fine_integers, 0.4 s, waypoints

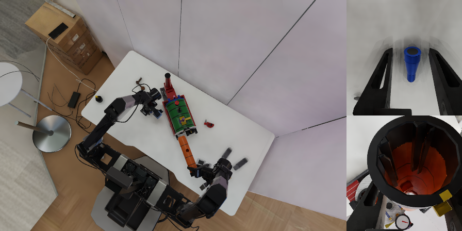R 236 -239 145, -12 73 -67, -61 48 64, 48. L 408 171 18, -2 -11 -99, -98 19 -1, 39. Camera 165 -159 1323, 22 14 -97, 53 -85 0
23615,-23915,14532,-9534,25648,11988,4781,40797,17085,1790,19427,-23573,1205,3908

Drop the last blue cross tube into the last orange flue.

23595,-23904,14550,-9522,25657,11991,293,40766,17049,1807,19426,-23571,1201,0
